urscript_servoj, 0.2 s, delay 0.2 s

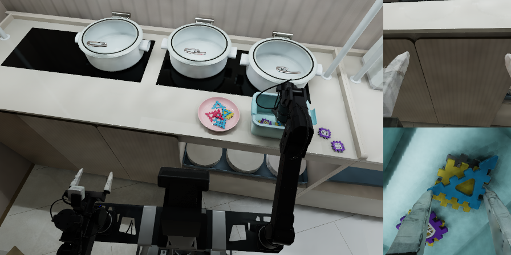R joints -5 145 -142 77 -12 56, 460 -402 26, 12 -22 -97, -88 -48 0, 53. L joints -1 2 1 -1 -1 2, 134 330 112, 100 -1 -6, -1 -100 -6, 99. Camera -120 -27 894, 52 3 -85, 8 -100 1
servoj([-0.0878, 2.5351, -2.4723, 1.3463, -0.2060, 0.9804]) # right
rq_move(118) # right
servoj([-0.0117, 0.0342, 0.0188, -0.0126, -0.0149, 0.0403]) # left
rq_move(0) # left

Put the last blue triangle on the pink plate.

servoj([-0.0801, 2.3818, -2.3491, 1.1673, -0.1848, 0.8764]) # right
rq_move(136) # right
